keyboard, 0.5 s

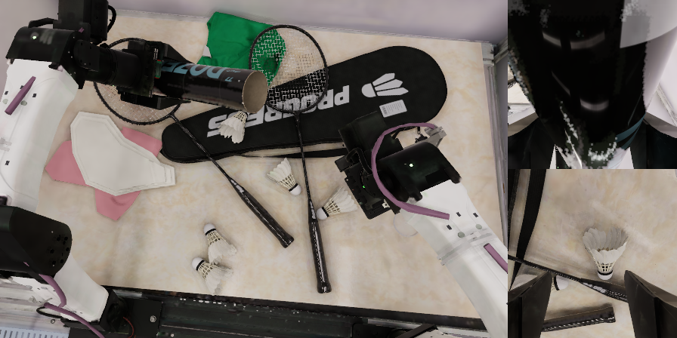R 213 642 137, 29 92 25, 48 9 -87, 69. L -133 563 320, 56 78 27, 17 -43 89, 62. Camera 771, 0 97 25, 100 0 0

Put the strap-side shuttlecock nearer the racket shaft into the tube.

R> f16 s1 L> x41
